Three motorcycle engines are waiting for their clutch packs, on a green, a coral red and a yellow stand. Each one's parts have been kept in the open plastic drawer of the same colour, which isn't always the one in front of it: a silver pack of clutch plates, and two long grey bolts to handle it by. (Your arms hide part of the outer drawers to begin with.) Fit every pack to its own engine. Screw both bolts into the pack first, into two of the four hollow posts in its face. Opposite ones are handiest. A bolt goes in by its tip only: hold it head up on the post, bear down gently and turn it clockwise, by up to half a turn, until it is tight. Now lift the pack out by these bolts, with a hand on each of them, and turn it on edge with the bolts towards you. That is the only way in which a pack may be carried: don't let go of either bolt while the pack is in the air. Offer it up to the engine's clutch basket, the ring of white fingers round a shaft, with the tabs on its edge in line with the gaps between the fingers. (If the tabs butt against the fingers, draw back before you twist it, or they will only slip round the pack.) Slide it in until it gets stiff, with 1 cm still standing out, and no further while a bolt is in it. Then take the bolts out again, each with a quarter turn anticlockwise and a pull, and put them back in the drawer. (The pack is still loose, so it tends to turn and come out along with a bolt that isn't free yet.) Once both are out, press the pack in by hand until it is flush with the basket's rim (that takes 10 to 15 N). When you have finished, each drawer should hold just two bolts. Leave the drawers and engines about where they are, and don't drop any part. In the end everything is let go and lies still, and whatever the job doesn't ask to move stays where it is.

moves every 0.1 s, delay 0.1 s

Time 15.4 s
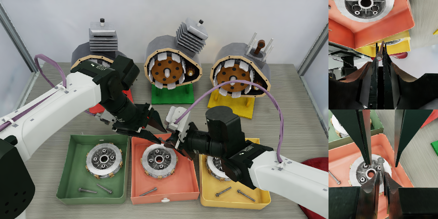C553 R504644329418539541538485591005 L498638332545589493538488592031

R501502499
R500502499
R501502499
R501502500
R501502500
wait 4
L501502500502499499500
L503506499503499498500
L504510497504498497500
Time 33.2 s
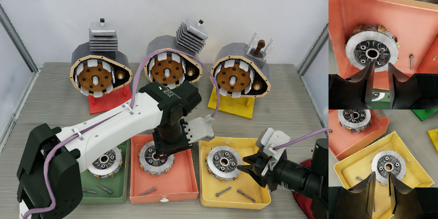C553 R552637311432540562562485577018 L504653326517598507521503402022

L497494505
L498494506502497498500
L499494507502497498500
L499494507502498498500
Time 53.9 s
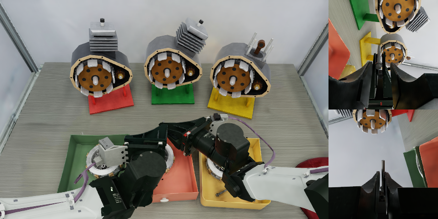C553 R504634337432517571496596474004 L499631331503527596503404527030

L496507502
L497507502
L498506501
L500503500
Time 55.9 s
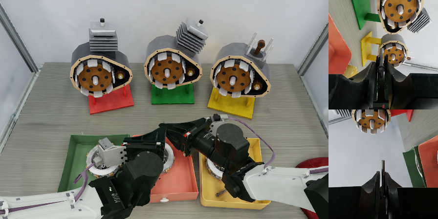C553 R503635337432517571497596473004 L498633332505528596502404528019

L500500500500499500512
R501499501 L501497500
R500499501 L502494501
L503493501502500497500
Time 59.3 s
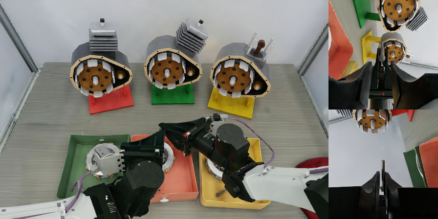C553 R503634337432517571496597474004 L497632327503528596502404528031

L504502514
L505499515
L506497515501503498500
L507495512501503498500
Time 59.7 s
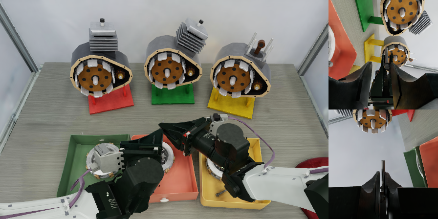C553 R503634337432516571496597474004 L496634329501529596503404529031

L508493510501503497500
L508494508501503498500
L507494508501502498500
L507494508501502498500
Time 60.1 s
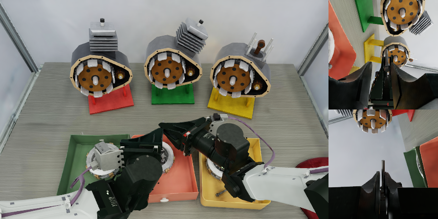C553 R503634337432516571496597474004 L496634330502529596503404529031

L506494508501502498500
L506494507
L504495504
L503496501
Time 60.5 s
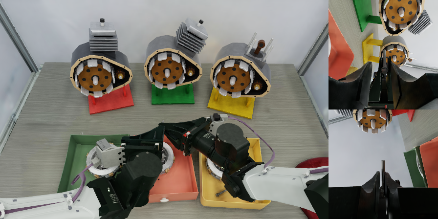C553 R503634337432516571496597474004 L497633332504528596503404528031

hold
hold
hold
hold
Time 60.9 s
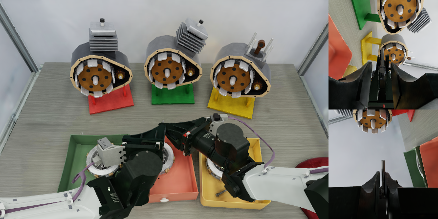C553 R503634337432516571496597474004 L498633332505528596502404528031

L500500500500500500469
L500500500500500500469
L500500500500500500480
L500501500500500500482
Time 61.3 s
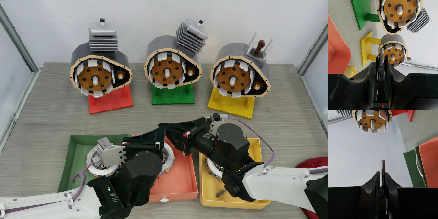C553 R503634337432517571497597474004 L498633332505528596502404528018

L500500500500500500482
L499501500500500500482
L500501500
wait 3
L500500500500500500514
L500500500500500500513
L500500500500500500513
hold
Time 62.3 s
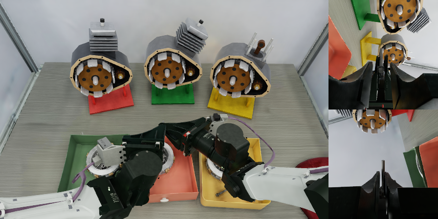C553 R503634337432517571497597474004 L498633332505528596502404528030

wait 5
L500500495
L501499491
L501499490
L500498489
L499498486
L497497486
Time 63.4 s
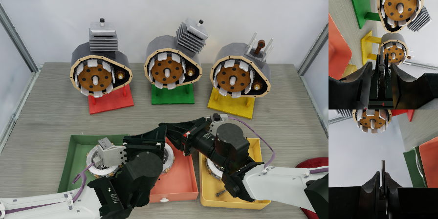C553 R503634337432517571497597474004 L499633331506528596503404528030

L496495486
L494495486
L493497486
L493499488
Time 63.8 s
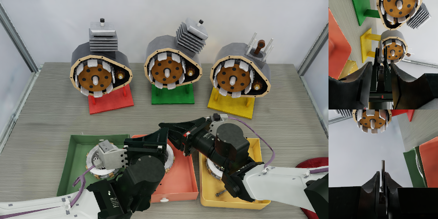C553 R503634337432517571497597474004 L500631328506528596502404528030

L493501491
L492503493
L493503493
L493503493
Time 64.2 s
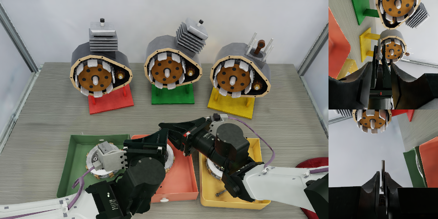C553 R503634337432517571497597474004 L500631328506528596502404528030

L493503493
L494502494
L495501497
L497500499
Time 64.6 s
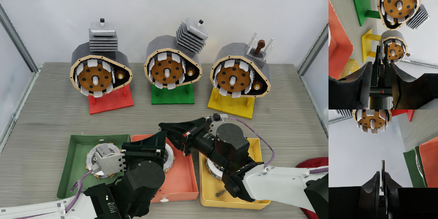C553 R503634337432517571497597474004 L498631326505528596502404528030

hold
hold
hold
hold
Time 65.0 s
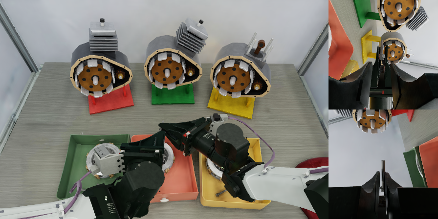C553 R503634337432517571497597474004 L497631326504528596502404528030

L500501505
L499502508
L499502509
L501502510
L502503513
L503504512
L504505513
L505504514
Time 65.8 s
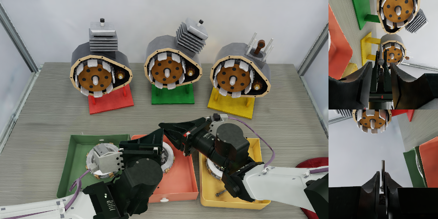C553 R503634337432517571497597474004 L496632328503528596502404528030

L506503514
L506502512
L507500509
L507497507
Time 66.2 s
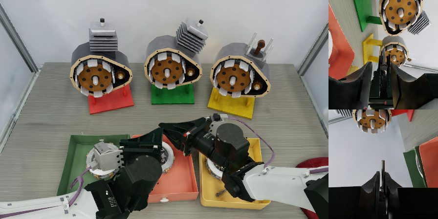C553 R503634337432517571497597474004 L496633330502529596502404528030

L507497507
L506497507
L506497507
L505496505
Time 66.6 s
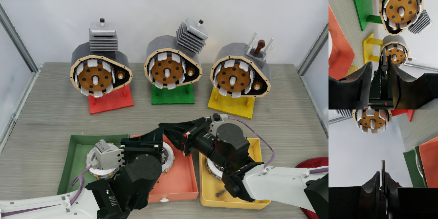C553 R503634337432517571497597474004 L497634330503529596503404529030

L504496503
L502497501
hold
hold
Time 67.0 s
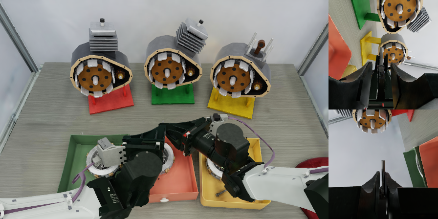C553 R503634337432517571497596474004 L498632331505528596502404528030

hold
L499501500499499500469
L499501500500499500469
L499501500499499500480
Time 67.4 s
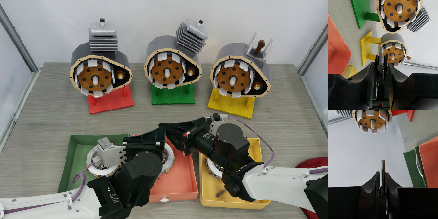C553 R503634337432517571496596474004 L498632331505528596502404528020

L499501500500499500482
L499501500500499500482
L499501500500499500482
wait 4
L499500500500499500514
L499500500500499500513
L499500499500500500512
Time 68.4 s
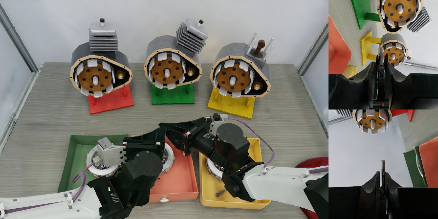C553 R503634337432517571496596474004 L498633332505528596502404528024

hold
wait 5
L501499494
L501499490
L501498490
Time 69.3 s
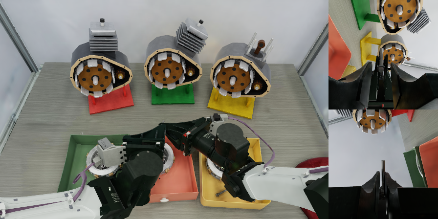C553 R503634337432517571496596474004 L498633332504528596502404528031

L500498488
L499499488
L498500489
L498500488
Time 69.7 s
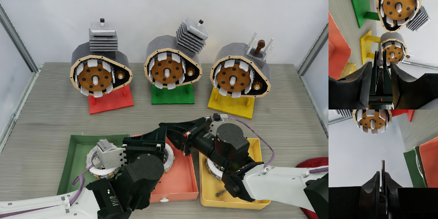C553 R503634337432517571496596474004 L499631329505528596502404528031

L498500488
L498501488
L497501491
L497502494
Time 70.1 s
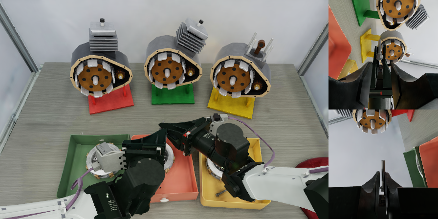C553 R503634337432517571496596474004 L499631327505528596502404528031

L497503495
L498503496
L498503496
L498502496
L498502496
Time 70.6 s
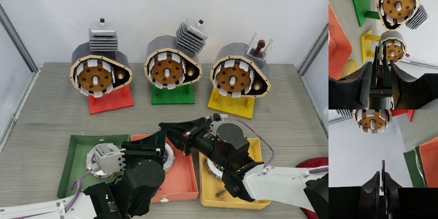C553 R503634337432517571496596474004 L498631326505528596502404528031

L499500498
hold
hold
hold
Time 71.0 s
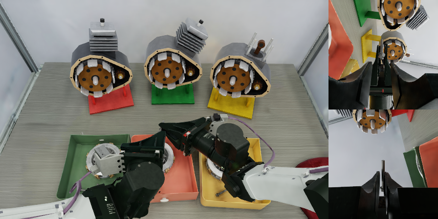C553 R503634337432517571496596474004 L498631326504528596502404528031

L499501505
L498502509
L498502509
L500502510
L501504512
L502504513
L503505514
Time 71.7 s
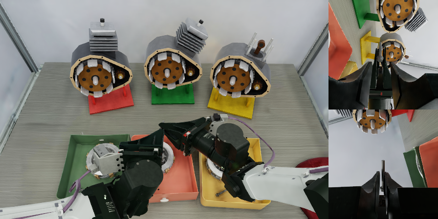C553 R503634337432517571496596474004 L497631327503528596501404528031

L505505514
L506504513
L506502511
L507500509
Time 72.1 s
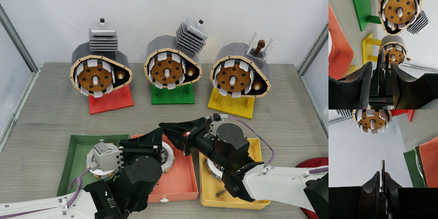C553 R503634337432517571496596474004 L496633329502529596502404529031

L506498507
L506498507
L506498507
L506498507
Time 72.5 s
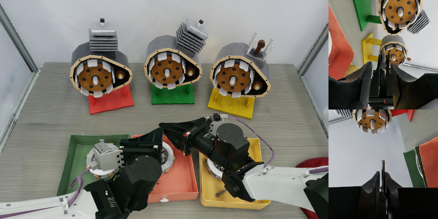C553 R503634337432517571496596474004 L496633329503528596502404528031

L505498506
L505497505
L504496503
L502497501
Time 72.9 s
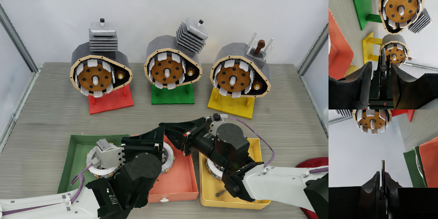C553 R503634337432517571496596474004 L498633331505528596502404528031

hold
hold
hold
L499500500499499500469
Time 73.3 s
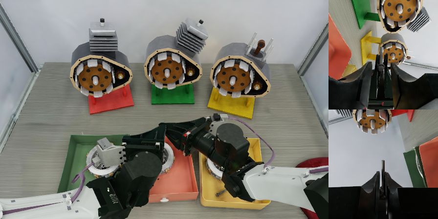C553 R503634337432517571496596474004 L498632331505528596502404528031

L499500500499499500469
L499500500499499500479
L499501500500499500491
L499500500500499500491
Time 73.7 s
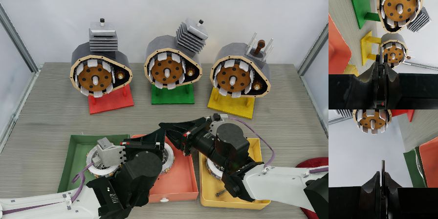C553 R503634337432517572496596474004 L498632331505528596502404528010

L499500500500499500491
hold
hold
hold
hold
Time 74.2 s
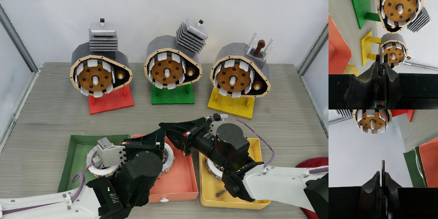C553 R503634337432517572496596474004 L498632331505528596502404528010

R500500500500500500515
R500500500500500500515
R500500500500500500513
hold
hold
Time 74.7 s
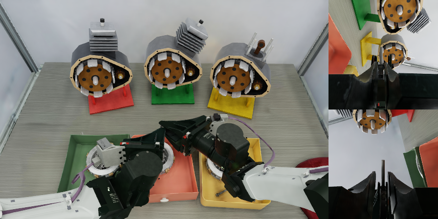C553 R503634337432517572496596474018 L498632331504528596502404528010

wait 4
R512497493500501500500
R523494486
R535486487500505500500 L499503500494503503491
R541478492500507500500 L499506501489505505491
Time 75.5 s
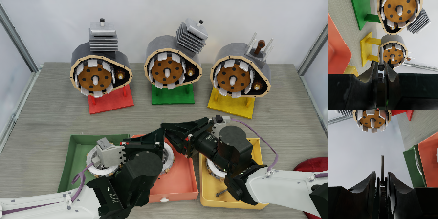C553 R506633335433517572496597474018 L498632331504529596502404528010

R534481498499507500500 L499506501487506506491
R533486500497507499500 L498506500485507506491
R533493502494507498500 L497508497483508506491
R535496503493507497500 L498509496483508506491
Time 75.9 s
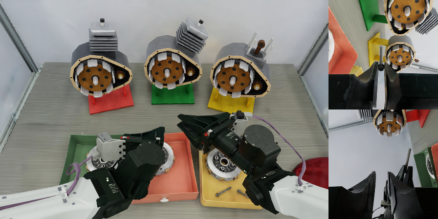C553 R518621334439511579492598480018 L497634333505540592510409539010

R537492504494508498500 L497510495482509506491
R536489503494508498500 L497511495481509507491
R533489504494507498500 L497511494481509507491
R534484505495507499500 L498510494481509507491
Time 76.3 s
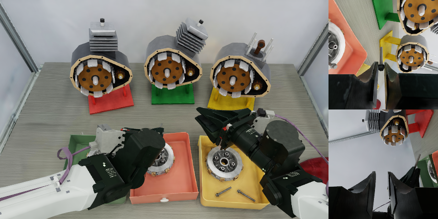C553 R528616335446513583490597479018 L497635334506552585517415550010

R534479507496508499500 L498514493480510508491
R533480506496507499500 L497518492480510509491
R521488503496504499500 L496522493478510511491
R510498501496501499500 L495523491475511512491
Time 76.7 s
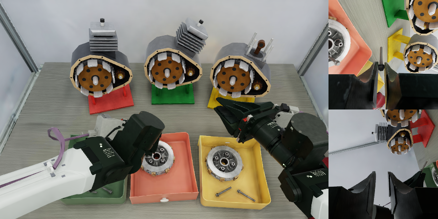C553 R540608337456513589488597480018 L496635336507565575525426562010

R501506500495499499500 L495522492473512513491
R500507501496499500500 L494522490472513513491
R499504501 L493523488471514513491
R500502501 L492524485470514514491
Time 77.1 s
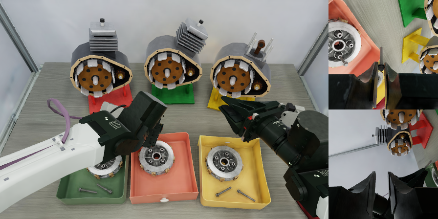C553 R541609337455515588489597478018 L496638338505580560538443573010

R500502501 L491523484470514513491
L490522483470513513491
R500500502 L489521481469513513491
R501500502 L488519481469513513491
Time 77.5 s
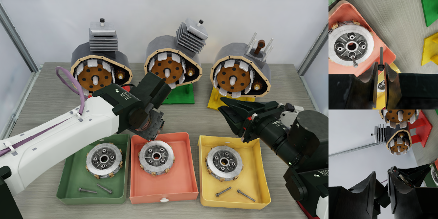C553 R540609337454516588489597477018 L496642340500590543549462579010

L488518480469512513491
L486518479469512513491
L486517478475509510491
L487516476480507508491
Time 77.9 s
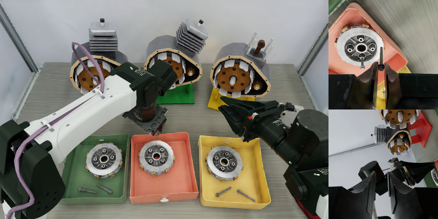C553 R541609337455516588489597477018 L496647342492597521560488579010

L487513476484505505491
L491509482488504503491
L494510487490503502491
L495510489492502501491
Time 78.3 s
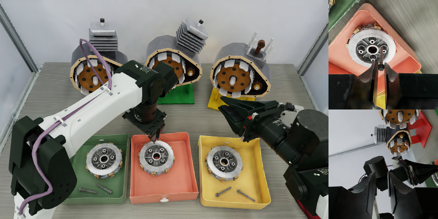C553 R541609337455516588489597477018 L493650338488598513563497577010

L496507490493502501491
L496504491494501500491
L496504491494501500491
L496504491494501500491
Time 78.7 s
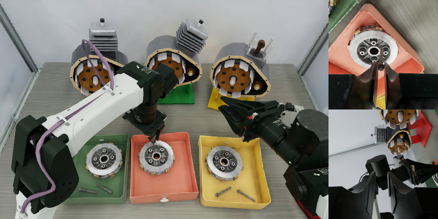C553 R541609337455516588489597476018 L493651338487598512564499577010

L496504491494501500491
L496503492495501501491
L497503493496500501491
L498502495497500501491
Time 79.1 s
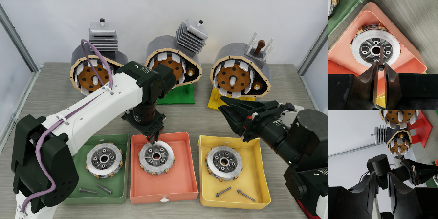C553 R541609337455516588489596476018 L493651337488599509564501577010

L499501497
hold
hold
hold
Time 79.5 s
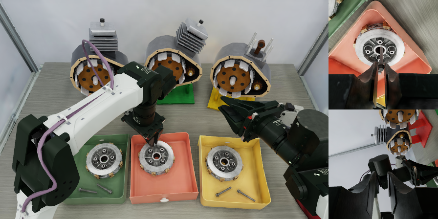C553 R541609337455516588489596476018 L492652336487599507564503577010

hold
L499501500502500501491
L498502498503501502491
L497505498503501502491
L498505500504501502491
L500501504505500501491
L499501502504500501491
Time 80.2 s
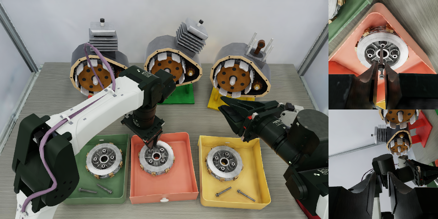C553 R541609337455516588489596476018 L491655335485599506564505576010

L500501501503500500491
L500503500503500500491
L501502499
L501502499
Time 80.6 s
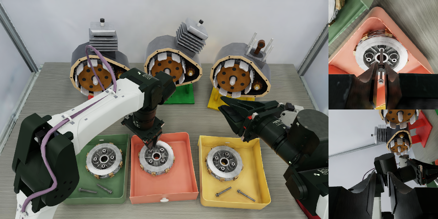C553 R541609337455516588489596476018 L491657336484599507564505577010

L501502499
L500505499
L500507499502507500491
L501509499502514500491
